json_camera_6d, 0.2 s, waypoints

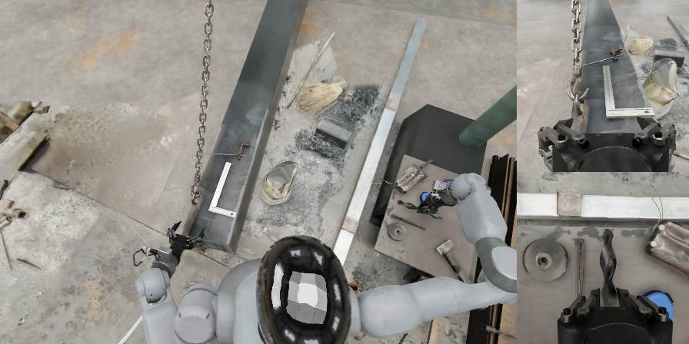R 705 164 1284, -7 37 93, 41 -84 37, 25. L -261 210 1162, 23 -48 85, 96 25 -12, 97. Camera 1546, -2 -41 -91
{"right": {"position": [0.705, 0.164, 1.284], "rotation": [-0.911, -0.402, 0.093, 0.407, -0.836, 0.367], "gripper": 0.025}, "left": {"position": [-0.261, 0.210, 1.162], "rotation": [0.155, -0.841, -0.519, 0.961, 0.250, -0.117], "gripper": 0.097}}

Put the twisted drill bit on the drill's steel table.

{"right": {"position": [0.722, 0.174, 1.309], "rotation": [-0.903, -0.416, 0.109, 0.425, -0.829, 0.364], "gripper": 0.000}, "left": {"position": [-0.261, 0.210, 1.162], "rotation": [0.155, -0.841, -0.519, 0.961, 0.250, -0.117], "gripper": 0.097}}
